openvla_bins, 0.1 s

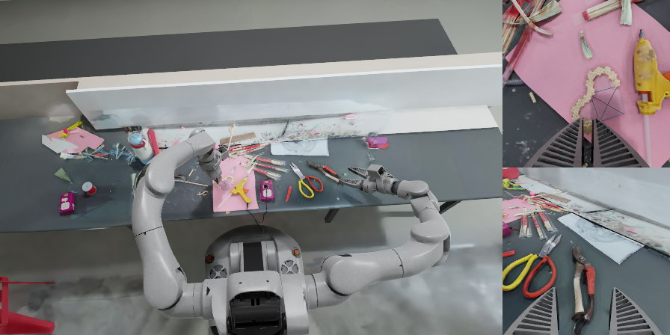R 444 35 1416, -58 -19 79, 67 -66 33, 69. L -164 61 1452, 6 43 90, 71 61 -35, 11. Camera 1358, -2 -47 -88

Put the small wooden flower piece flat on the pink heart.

128 128 128 128 128 128 149 131 128 128 129 134 140 15
